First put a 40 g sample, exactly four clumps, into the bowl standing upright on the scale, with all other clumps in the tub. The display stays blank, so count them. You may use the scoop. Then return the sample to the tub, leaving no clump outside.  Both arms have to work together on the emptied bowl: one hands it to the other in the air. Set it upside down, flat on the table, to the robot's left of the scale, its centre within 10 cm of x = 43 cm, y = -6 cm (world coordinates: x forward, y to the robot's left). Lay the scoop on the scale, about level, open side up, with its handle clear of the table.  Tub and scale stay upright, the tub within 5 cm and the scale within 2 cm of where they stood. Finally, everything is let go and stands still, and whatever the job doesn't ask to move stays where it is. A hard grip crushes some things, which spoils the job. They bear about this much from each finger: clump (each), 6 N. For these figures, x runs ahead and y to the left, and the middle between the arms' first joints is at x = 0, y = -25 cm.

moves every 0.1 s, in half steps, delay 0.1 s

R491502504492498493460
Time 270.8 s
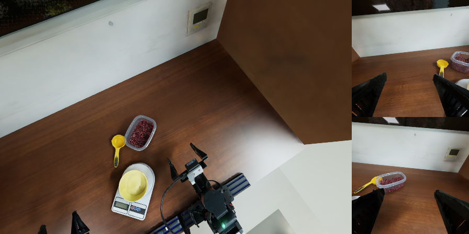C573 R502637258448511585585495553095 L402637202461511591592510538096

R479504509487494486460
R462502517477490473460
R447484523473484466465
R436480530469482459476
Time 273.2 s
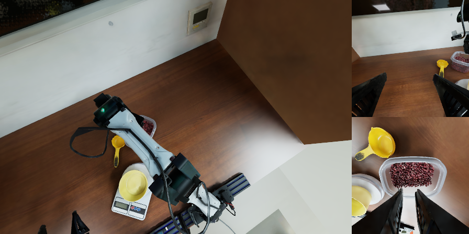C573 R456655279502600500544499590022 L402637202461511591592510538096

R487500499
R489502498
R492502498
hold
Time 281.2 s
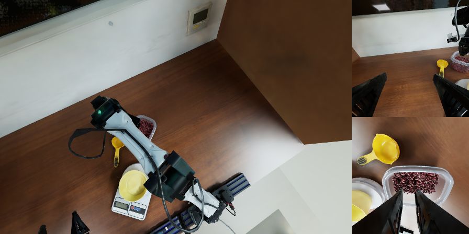C573 R452657279500600499541501591021 L402637202461511591592510538096

R499488506
R501488505
R501488505
R501488505
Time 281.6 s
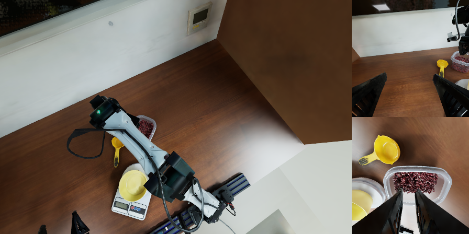C573 R452657279500600499541501591021 L402637202461511591592510538096

R499490506
R500494504
hold
hold
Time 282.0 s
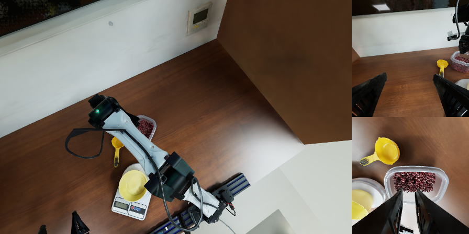C573 R451656280500600500542500591021 L402637202461511591592510538096

hold
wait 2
R519502504
R536508509
R556520512
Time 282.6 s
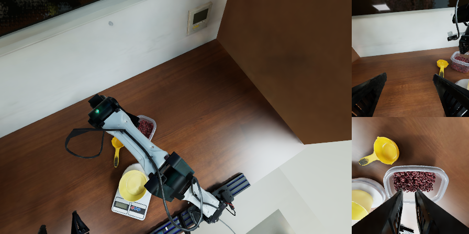C573 R453658279502600499542500591021 L402637202461511591592510538096

R564510517
R553512517504498505500
R532522512506496506500
R519522504504496505500
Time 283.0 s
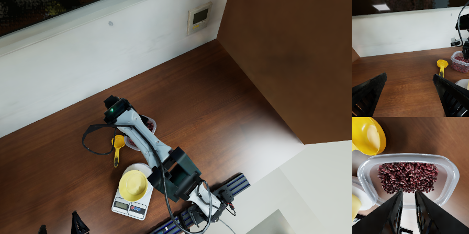C573 R460666281502600499544500590021 L402637202461511591592510538096

R515524497
R512522503
R512524503
R512520500
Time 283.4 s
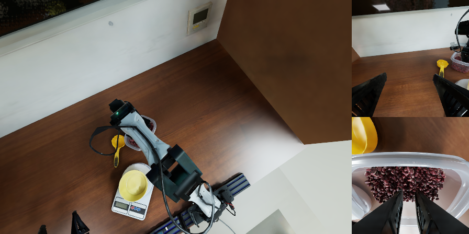C573 R460671281502600499543500590021 L402637202461511591592510538096

R515522495
R517522494
R518524492
R517526491
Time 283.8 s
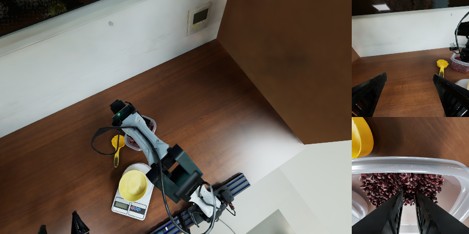C573 R459673282500600502543498590021 L402637202461511591592510538096

R518526492495498497500
R519526490495498497512
R519526490495498497512
R519526490495498497495
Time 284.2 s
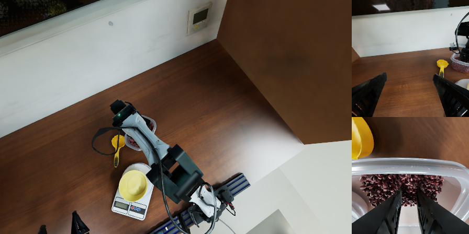C573 R458673282498600502543499590031 L402637202461511591592510538096

R525526489494498494490
R523524488494498494505
R521526484491498495511
R521526487491498495495
